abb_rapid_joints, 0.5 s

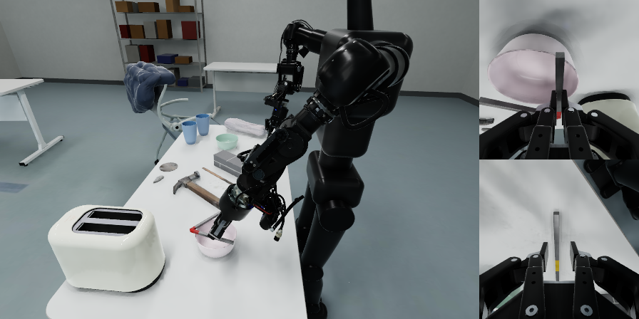R joints 85 -51 -64 107 -98 -9 -6, 236 -294 42, 26 28 -92, -73 68 0, 32. L joints -73 58 35 -75 -107 9 8, 399 415 77, 47 -11 -87, 23 97 0, 8. Camera 283 904 572, 8 -87 -48, -100 -10 0
T_ROB_R: MoveAbsJ [85.2,-51.2,-64.3,107.0,-97.7,-9.1,-6.5], vmax, fine, tool0;
T_ROB_R: g_MoveTo 32.3;
T_ROB_L: MoveAbsJ [-73.1,57.9,34.5,-75.2,-107.1,9.4,7.7], vmax, fine, tool0;
T_ROB_L: g_MoveTo 7.7;

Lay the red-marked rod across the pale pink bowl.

T_ROB_R: MoveAbsJ [85.1,-51.2,-64.4,106.8,-97.8,-9.2,-6.8], vmax, fine, tool0;
T_ROB_R: g_MoveTo 32.8;
T_ROB_L: MoveAbsJ [-72.8,58.0,34.5,-75.1,-107.2,9.4,7.6], vmax, fine, tool0;
T_ROB_L: g_MoveTo 0.0;
